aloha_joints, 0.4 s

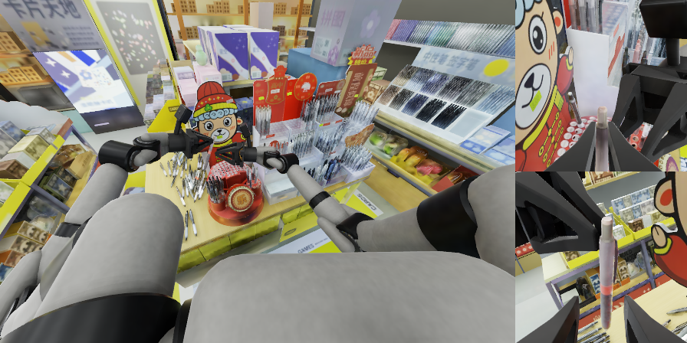R joints -13 1 -27 -88 22 20 -59, 531 186 308, -1 100 8, 95 3 -30, 30. L joints 9 51 25 -131 42 35 -49, 539 214 353, 58 -74 -33, -79 -62 0, 8. Torso joints 709. Base. Camera 64 63 676, 71 -3 -71, -2 -100 2
[0.155, 0.889, 0.432, -2.281, 0.731, 0.619, -0.861, 0.09, -0.228, 0.014, -0.463, -1.533, 0.391, 0.343, -1.038, 0.33, 0.709, 0.000, 0.000, 0.000]

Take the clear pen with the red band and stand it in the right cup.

[0.153, 0.889, 0.432, -2.280, 0.729, 0.610, -0.866, 0.00, -0.229, 0.014, -0.463, -1.533, 0.391, 0.343, -1.033, 0.34, 0.709, 0.000, 0.000, 0.000]
